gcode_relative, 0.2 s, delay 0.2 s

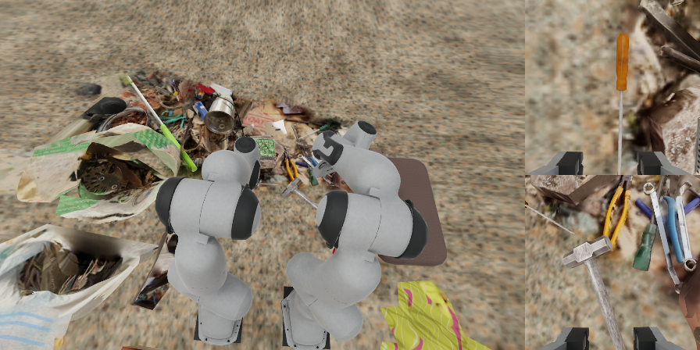R 477 -226 199, -8 25 -97, 53 -81 -25, 28. L 471 90 149, 14 -2 -99, 99 3 14, 34. Camera -118 13 1224, 48 2 -88, 7 -100 1

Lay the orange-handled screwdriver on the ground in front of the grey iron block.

T1 G91 G1 X0.0 Y0.0 Z0.0 A0.0 B0.0 C0.0 S27.9
T2 G91 G1 X-0.4 Y-0.1 Z0.1 A0.2 B0.1 C-0.2 S33.9
